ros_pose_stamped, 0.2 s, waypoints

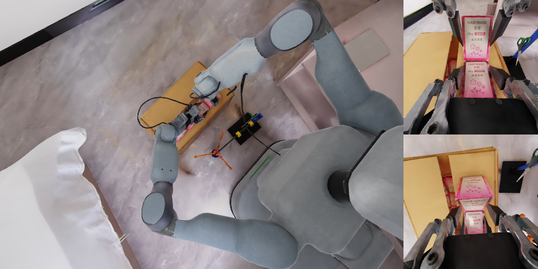R 467 -91 262, 1 -12 -99, -100 7 -1, 59. L 471 -43 235, -4 -81 -58, -100 7 -2, 59. Camera 289 177 1285, 9 -10 -99, -75 -66 0
right_pose: {position: {x: 0.4672, y: -0.0915, z: 0.2620}, orientation: {x: 0.682, y: -0.729, z: 0.046, w: 0.039}}
right_gripper: {position: 0.0587}
left_pose: {position: {x: 0.4709, y: -0.0428, z: 0.2346}, orientation: {x: 0.603, y: -0.653, z: 0.321, w: 0.327}}
left_gripper: {position: 0.0585}

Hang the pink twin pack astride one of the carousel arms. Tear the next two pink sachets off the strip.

right_pose: {position: {x: 0.4658, y: -0.1012, z: 0.2715}, orientation: {x: 0.682, y: -0.729, z: 0.047, w: 0.040}}
right_gripper: {position: 0.0184}
left_pose: {position: {x: 0.4708, y: -0.0402, z: 0.2311}, orientation: {x: 0.606, y: -0.653, z: 0.317, w: 0.324}}
left_gripper: {position: 0.0495}
